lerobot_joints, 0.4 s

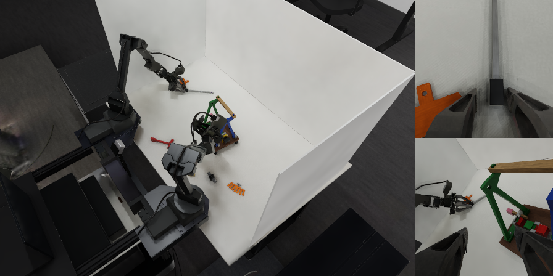R joints 29 -13 66 148 38 -126, 276 -54 234, 61 73 -31, 51 -66 -55, 54. L joints 28 36 26 -80 43 140, 425 373 14, 51 -47 -72, -68 -73 -1, 33. Camera -222 -696 1231, 36 46 -81, 79 -61 0
{"right_j1.pos": 28.9, "right_j2.pos": -12.8, "right_j3.pos": 65.6, "right_j4.pos": 148.3, "right_j5.pos": 37.9, "right_j6.pos": -126.1, "right_grip.pos": 81, "left_j1.pos": 28.4, "left_j2.pos": 36.4, "left_j3.pos": 25.9, "left_j4.pos": -79.5, "left_j5.pos": 42.7, "left_j6.pos": 140.0, "left_grip.pos": 49}

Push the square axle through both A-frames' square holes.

{"right_j1.pos": 28.8, "right_j2.pos": -12.8, "right_j3.pos": 65.6, "right_j4.pos": 148.3, "right_j5.pos": 37.9, "right_j6.pos": -126.1, "right_grip.pos": 81, "left_j1.pos": 27.7, "left_j2.pos": 36.2, "left_j3.pos": 26.3, "left_j4.pos": -79.3, "left_j5.pos": 42.4, "left_j6.pos": 139.5, "left_grip.pos": 0}
